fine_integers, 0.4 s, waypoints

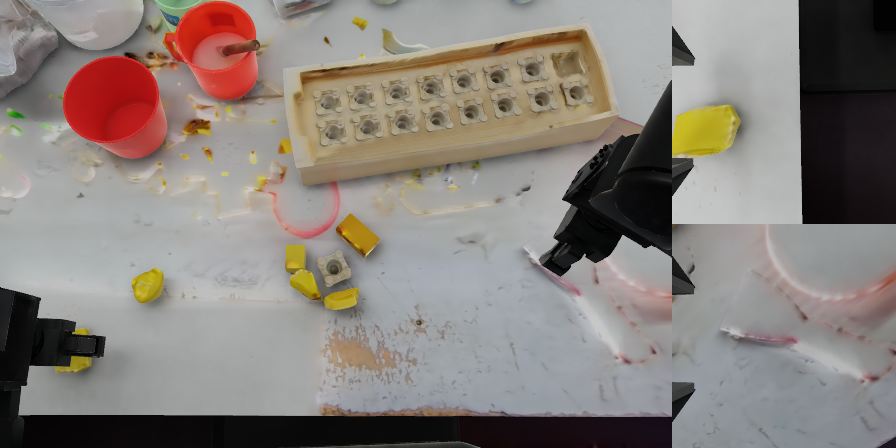R 330 -291 134, -1 -1 -100, -83 55 0, 65. L 198 355 64, 0 0 -100, 2 100 0, 68. Camera 155 -5 857, 26 1 -97, 0 -100 -1
33036,-29144,13375,14844,-27600,44,6460,19843,35478,6360,355,31367,75,6849

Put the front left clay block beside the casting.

33037,-29144,13375,14842,-27595,56,6493,19320,37711,6154,-831,31381,36,6987
